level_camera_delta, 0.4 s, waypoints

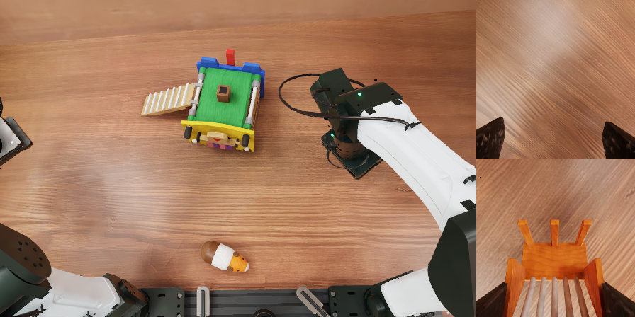R 213 691 238, 29 96 5, 57 -13 -81, 57. L -478 634 236, -17 97 20, 76 0 65, 72. Camera 786, -4 94 33, 100 4 0

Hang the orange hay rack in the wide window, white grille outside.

R460488530484426508459 L500500501500500500500
